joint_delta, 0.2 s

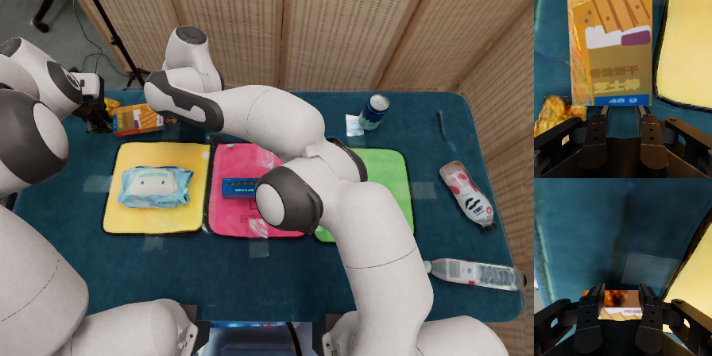R joints 24 72 29 -52 -4 130 66, 604 327 43, -9 42 -90, -98 -22 0, 40. L joints 20 32 7 -112 -21 141 74, 556 497 49, 5 -16 -99, -98 -22 -1, 28. Camera 103 -10 880, 34 2 -94, 6 -100 0

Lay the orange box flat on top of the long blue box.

R495475508480506496506500 L493473504492509476486500
